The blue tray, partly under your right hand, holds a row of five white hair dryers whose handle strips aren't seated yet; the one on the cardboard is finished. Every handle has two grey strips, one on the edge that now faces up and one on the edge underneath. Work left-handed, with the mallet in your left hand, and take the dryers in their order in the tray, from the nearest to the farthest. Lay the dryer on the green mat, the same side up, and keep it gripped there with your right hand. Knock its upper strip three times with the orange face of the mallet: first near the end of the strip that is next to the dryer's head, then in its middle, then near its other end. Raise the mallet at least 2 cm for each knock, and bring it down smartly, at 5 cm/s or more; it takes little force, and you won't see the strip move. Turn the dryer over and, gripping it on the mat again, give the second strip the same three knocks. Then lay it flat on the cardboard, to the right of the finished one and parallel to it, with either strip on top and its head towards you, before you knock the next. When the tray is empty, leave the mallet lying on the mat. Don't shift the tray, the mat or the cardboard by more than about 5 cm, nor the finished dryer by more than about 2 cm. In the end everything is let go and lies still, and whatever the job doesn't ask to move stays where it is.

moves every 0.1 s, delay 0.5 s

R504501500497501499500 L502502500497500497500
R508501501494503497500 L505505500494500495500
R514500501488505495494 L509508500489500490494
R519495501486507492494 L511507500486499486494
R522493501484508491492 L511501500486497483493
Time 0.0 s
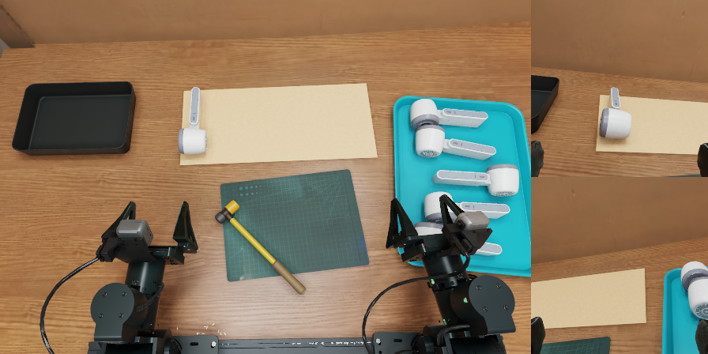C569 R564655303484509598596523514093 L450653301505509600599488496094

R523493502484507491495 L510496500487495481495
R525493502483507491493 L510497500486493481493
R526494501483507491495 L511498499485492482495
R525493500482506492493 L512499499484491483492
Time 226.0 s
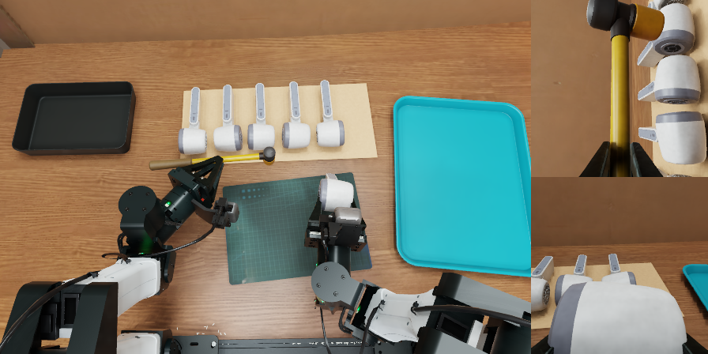C569 R530665310510508599600499490051 L475664326557518580501597477013

R499515485491500499500 L514502492499504499490
R498517476486500504500 L524504486500508499490
R500520472484503509500 L532507480499511499490
R500525470483504515500 L536514475496512500490
R496527472483506521500 L536517472495513500490
R492522481487505523500 L525513479496509500490
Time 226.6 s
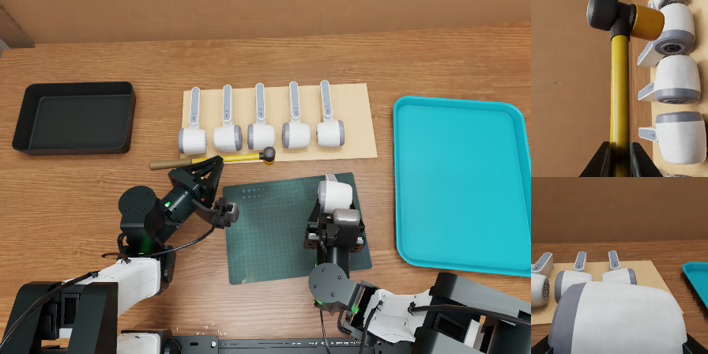C569 R529668307509512599600494492051 L476664326558518579501597477013

R489530482484505523500 L524513479496509500490
R488541479478503518500 L527513477497510500490
R487540481478501514500 L523513479496508500490
R487541483477501513500 L521515480495507500490
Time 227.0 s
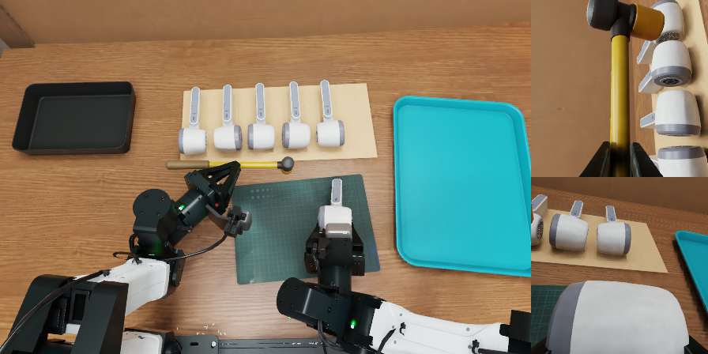C569 R531674297513531594598482493051 L487664321568516572498598480013

R489538485478500510500 L519513481496507500490
R490538485478500508500 L519514481495507501490
R492534486480499506500 L514513484495505501490
R493527488483500504500 L512511485496504500490
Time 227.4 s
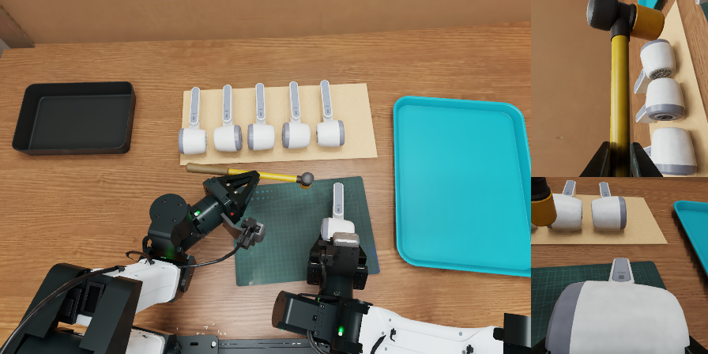C569 R531679293513540591599493489051 L495666317575516565496598481013

R494521491487499503500 L510511487496503501490
R494519492488499503500 L508511488496502501490
R494517492489499502500 L507510489496502501490
R494517492489499502500 L507511489495502501490
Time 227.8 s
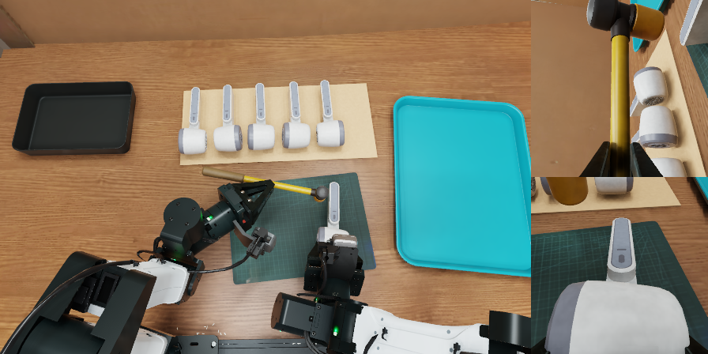C569 R530686290511552585599498489051 L501667313580516559495598481013

R494516493490499502500 L507510490496502500490
R495514494491499502500 L506509491496501500490
R495510495493500503500 L503509492496500501490
R496507497495500502500 L501507494496500501490
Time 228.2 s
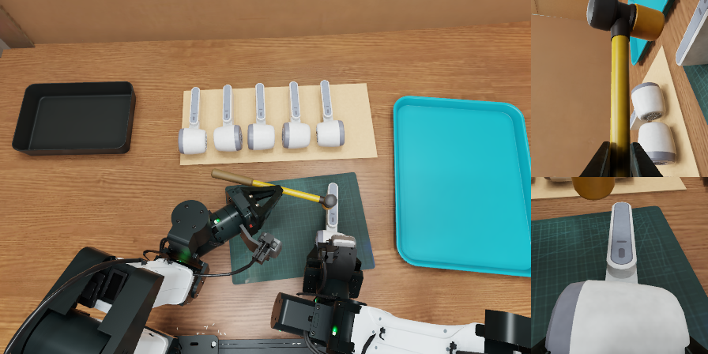C569 R529687290510554583599499489051 L504667311582516555494598481013

R497504498497500502500 L500506495496499500490
L500506495497499500490
L499506495497499500490
L499506495497499501490
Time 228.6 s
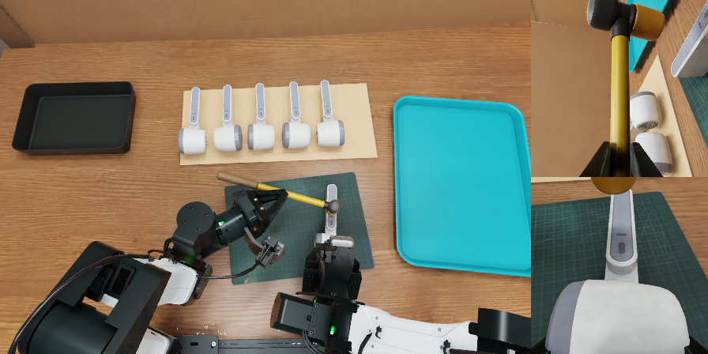C569 R529690288509559580599498490051 L507668310583516553493598481013

L499505496
L499503498
hold
hold
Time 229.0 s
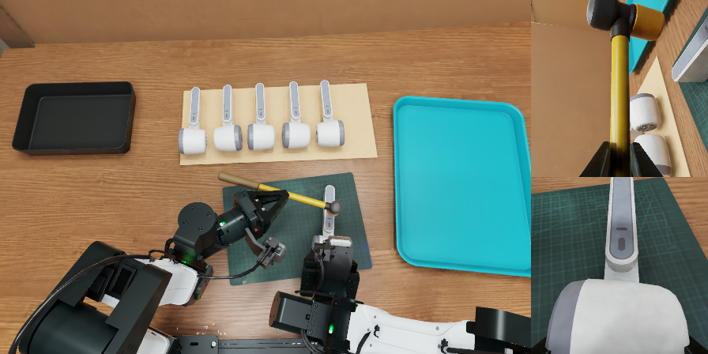C569 R528692288508562578599500490051 L507669309583516553494598480013

R501498501
R501498501
R501498501
R501501500501500500490 L500495499500500499490
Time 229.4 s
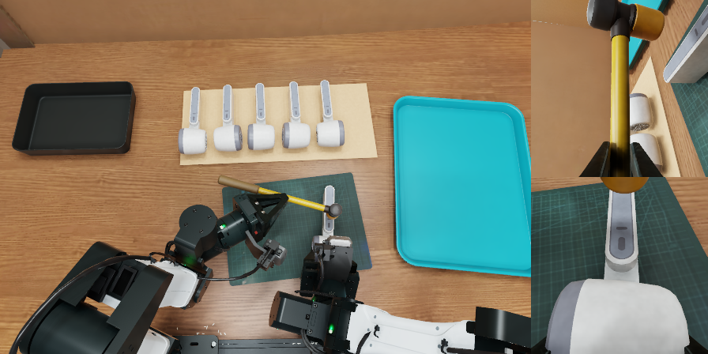C569 R528692287508563578599500490051 L507670308583518553493597478013

R500503499 L501492498
R500504499 L501506497496500500490
R502503499 L501523497492500502490
R503503499 L499538495488500505490
R503503499 L498544494486500506490
R504503499 L500514498496500502490
R504503499 L502487502505501498490
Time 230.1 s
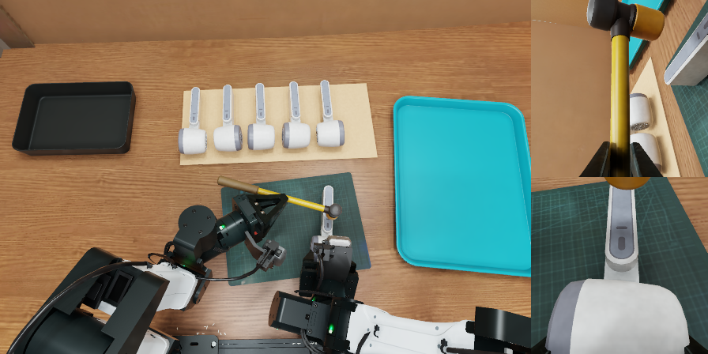C569 R527692288507563578599501490051 L506669308583518553493597477013

R504502499 L503476514509501497490
R503502499 L505470525511501497490
R503502499 L507471531510501497490
R503502499 L505488527505502499490
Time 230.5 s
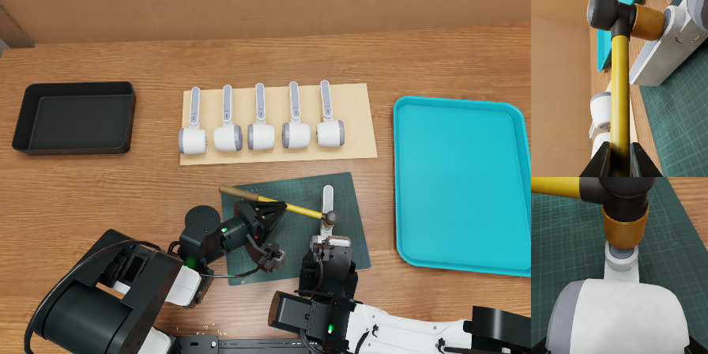C569 R527692288507562578599501490051 L506679307582527551490594466013

R503502499 L504509518499502501490
R503502499 L502529507493503503490
R503502499 L501538502490503505490
R503502499 L502508504499503501490
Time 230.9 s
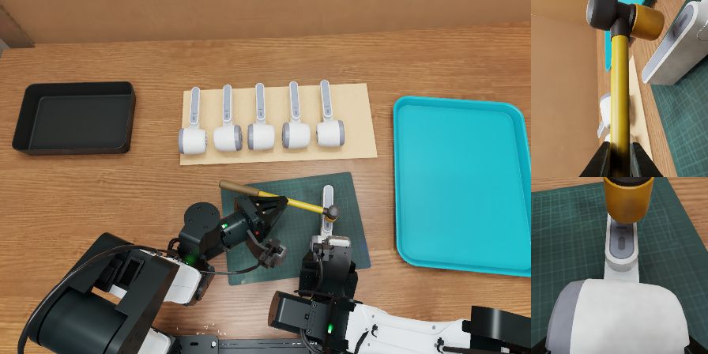C569 R527692288507562578599501490051 L507674311582523553492595471013

R502501499 L503483507508502499490
L504474519510502498490
L505466530512501497490
L506465536513501497490
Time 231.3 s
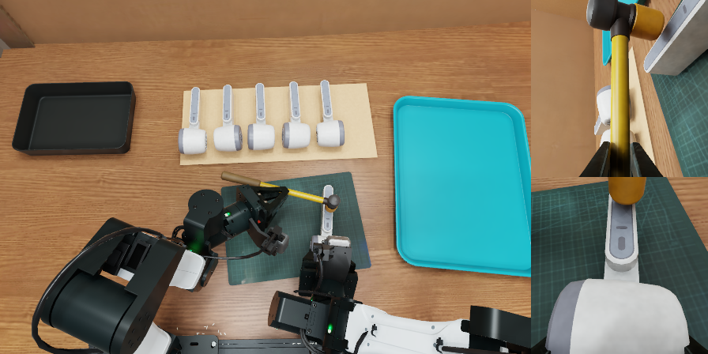C569 R527692288508562578599501490051 L507680314581528551491593464013

L505486527507502499490
L503510517500503501490
L502530507494503503490
L501540502490503504490
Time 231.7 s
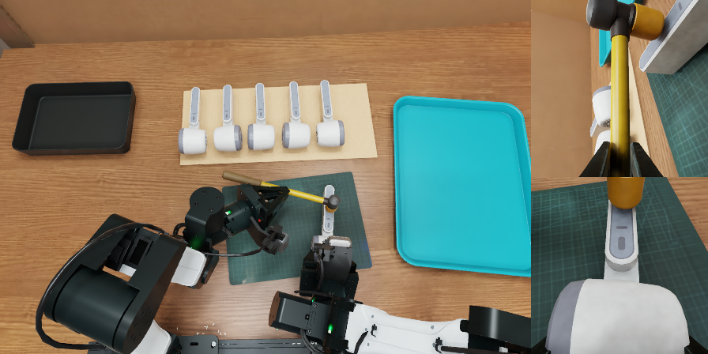C569 R528692288508562578599501489051 L508677317582526552491594467013

L502510504499503501490
L503483507507503499490
L500468507511501498490
L498454508514500496490
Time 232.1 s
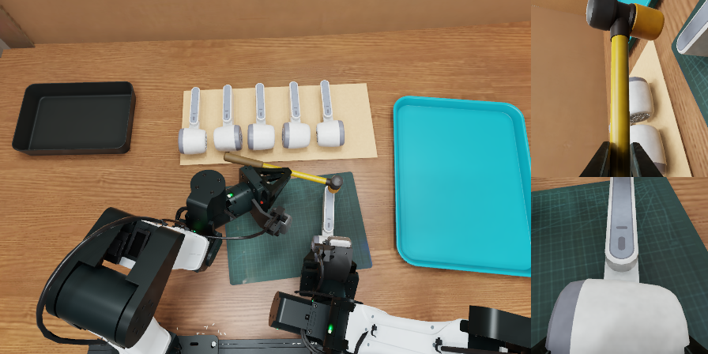C569 R528692288508562578599501489051 L508678323581526552491594468013

L497452508515500496490
L485461507510496498490
L473469505506492499490
L472475504505492499490
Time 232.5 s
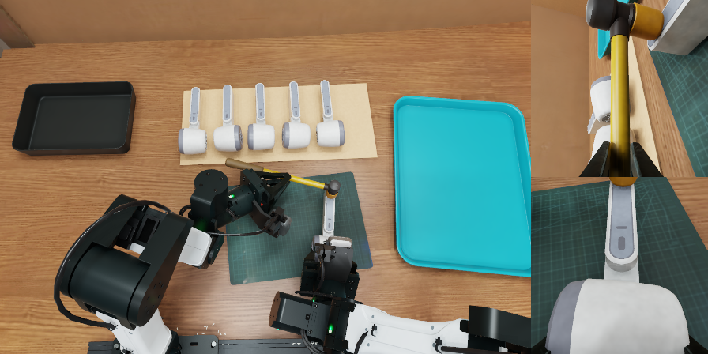C569 R528692288508562578599501489051 L508679323582527551490594466013

R497496500501499502490 L468478504504490500490
R495492501501499504490 L464483503501488501490
R495490501502500505490 L462483503500487501490
R493485502502500508490 L463481505502487501490
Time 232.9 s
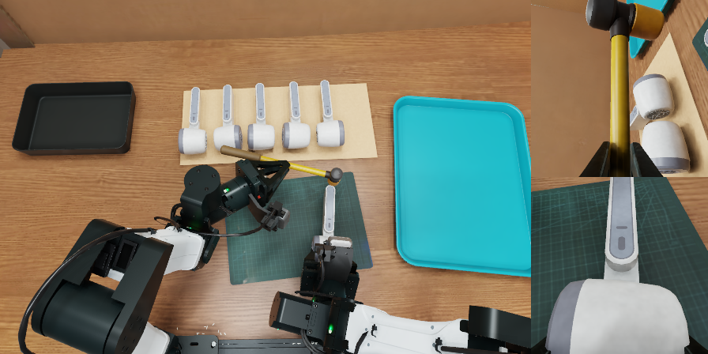C569 R528692288508562578599501489051 L505665325580518557495597476013

R492481503504500509490 L465483505502488501490
R492479504504500509490 L469487504501490501490
R494478505506501508490 L474489503501492501490
R496479507507501506490 L481492503501494500490
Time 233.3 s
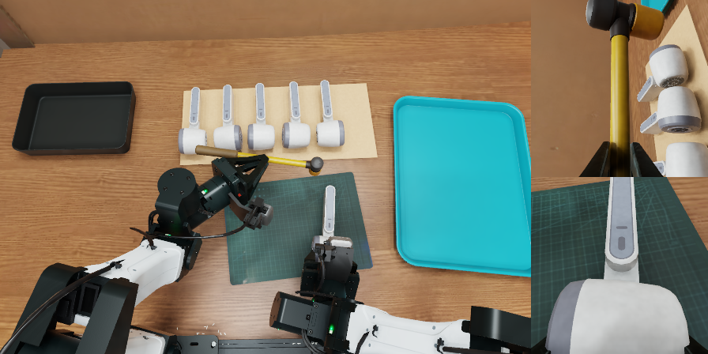C569 R528692287507562578599502489051 L494659325573518566498597476013

R497477508509502505490 L484493502501495501490
R498476509510502505490 L486495502500495501490
R498475510510502505490 L487494502501496501490
R498475510510503505490 L488494503502496501490
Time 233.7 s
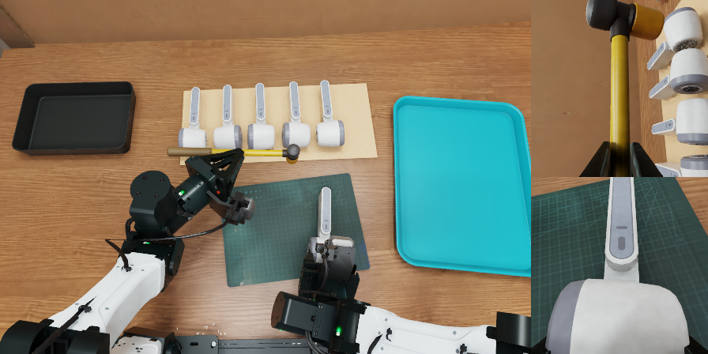C569 R525690286500566575599511490051 L484654326565518574500597476013

R498476510510503505490 L488495503501496501490
R498476510510503505490 L488495502501496501490
R498475510510503505490 L488494503501496501490
R499477509510503504490 L491495503501497501490
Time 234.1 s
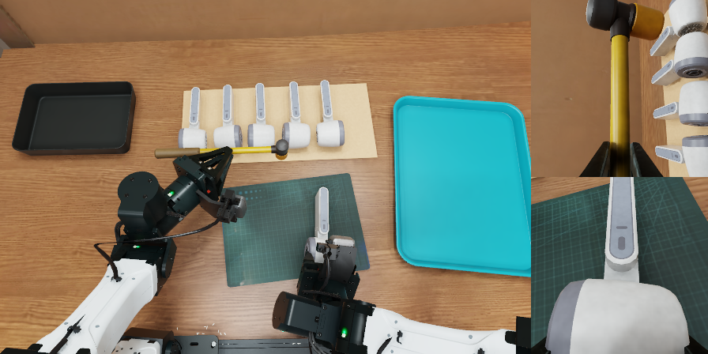C569 R524688286497565576598516491051 L480653326561519577501597475013

R500480509509503503490 L494496503
R501481509509503502490 L496496503
R501482509509503502490 L496495503
R501482509509503502490 L496495503
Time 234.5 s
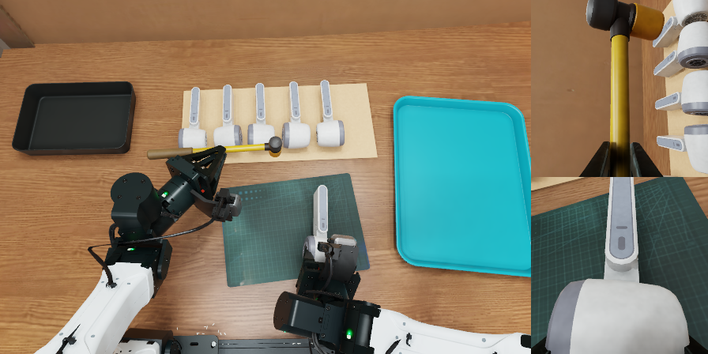C569 R523686286494565576598519491051 L477652326559519579502597475013

R501482509509503501490 L496495503
R502484509509503501490 L497496503
R502486508508503500490 L498496503
R501489507506502500490 L499496502
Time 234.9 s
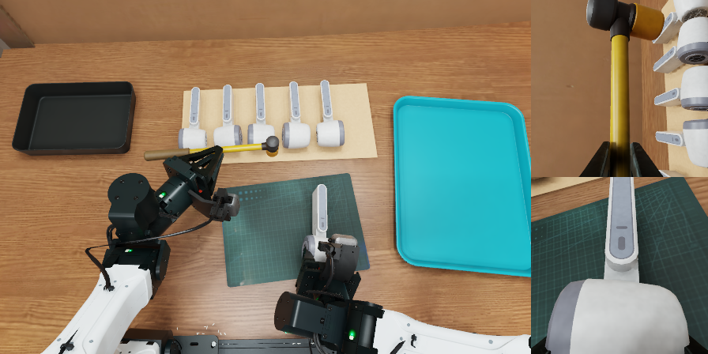C569 R523685286493564576597521491051 L477652325558520579502597474013

R500492505505502500490 L500496502
R499494503 L501496502
R498496502 L500496502
R497498501 L500496502
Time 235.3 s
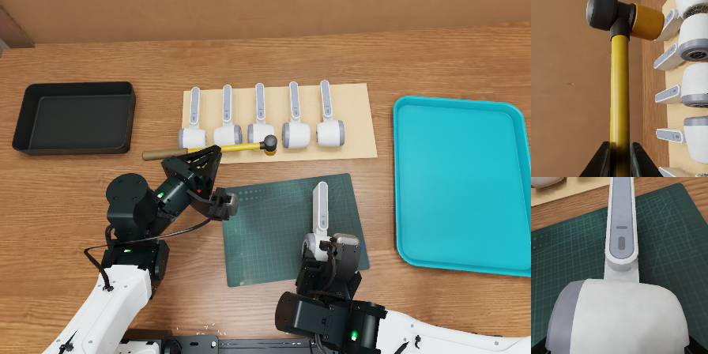C569 R523683287493561579597522491051 L476652326557520580502597475013

R496499500 L501496502
R497499500 L501497502
R497500500
hold
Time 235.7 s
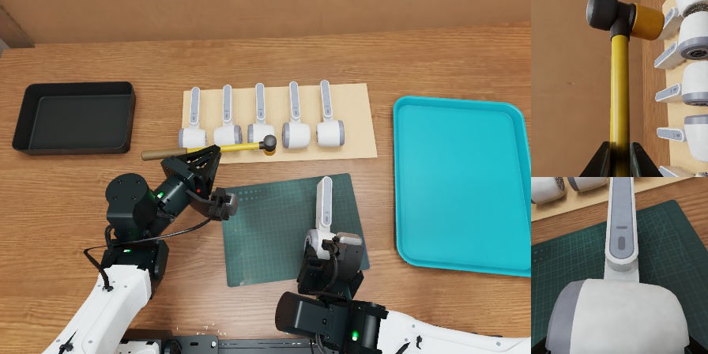C569 R524681288495558582597522490051 L476652326557520580501597475013

hold
hold
hold
hold
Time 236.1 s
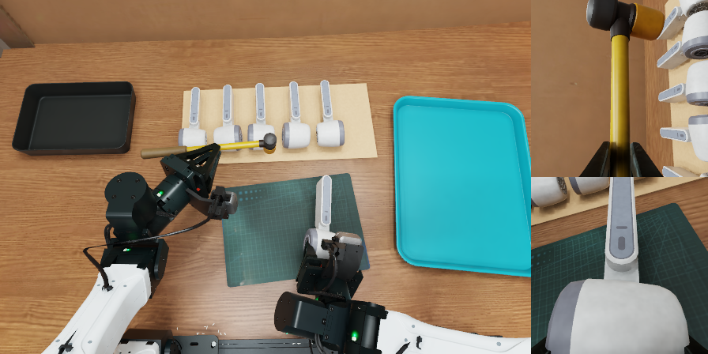C569 R524680289495557582597523490051 L476651326557519580501597476013

hold
hold
R502492504500502504490
R504484508501504508490
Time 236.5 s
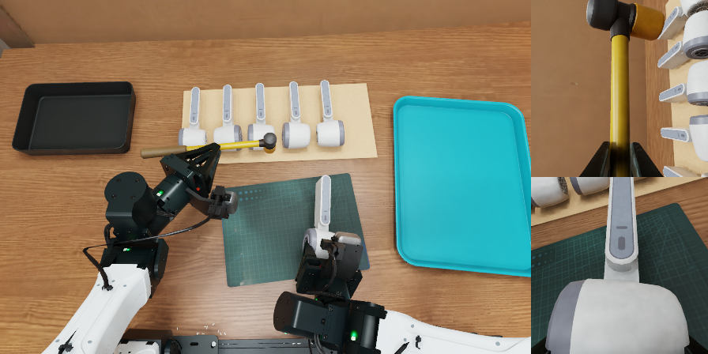C569 R523680289495557582597523490051 L476651326557519580501597476013

R505475515503506512490
R507471520503507513490
R507479527501505509490
R505488531498501504490
R504499534495497497490
R502505535493494493490
R501509535493491491490
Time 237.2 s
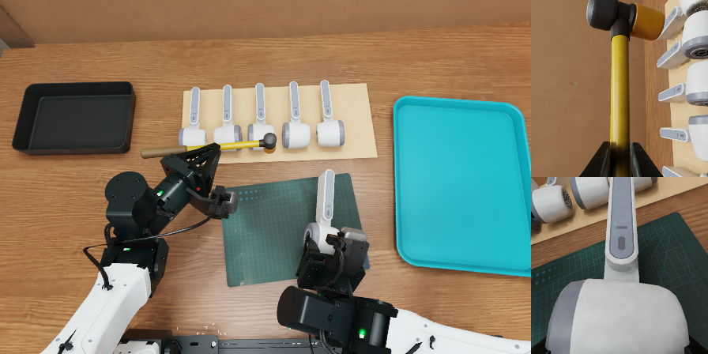C569 R524674292494554584593533485051 L476651326557519580501597476013

R502510535493490491490
R505508534495489491490
R507505535496489492490
R509504534498488493490
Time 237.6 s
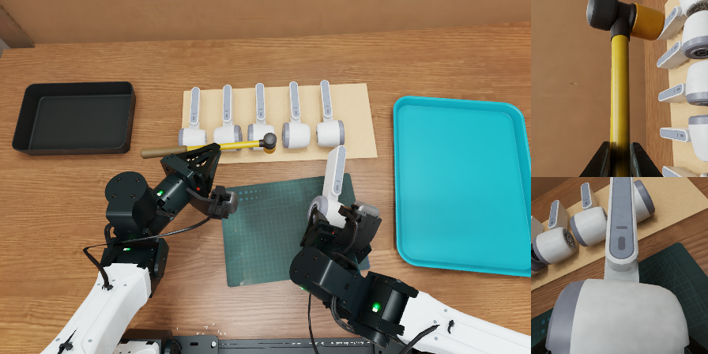C569 R526671305496554584590538480051 L476651326557519580501597476013

R509503535498488493490
R510503533499488493490
R510502533500488493490
R514500531501488493490
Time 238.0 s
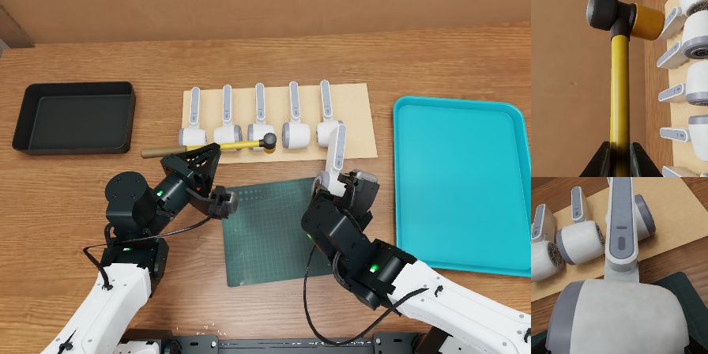C569 R530673318497557582593531482051 L476651326557519580501597476013

R517499530502488493490
R519498529503488492490
R520497529503488492490
R520498528503488492490
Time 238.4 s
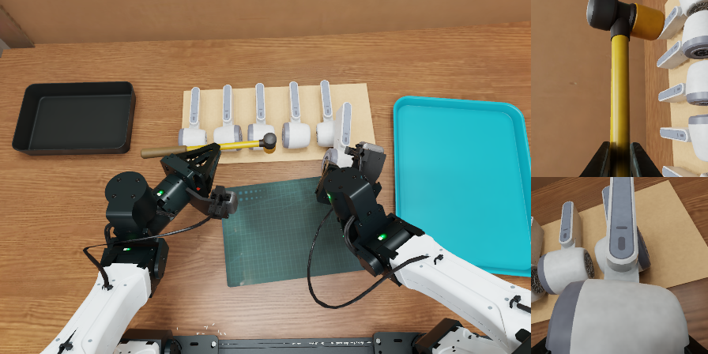C569 R535673330496556582596526487051 L476651326557519580501597476013

R520497528504488493490
R515503525502489494490
R511510523500490494490
R503521518496491496490
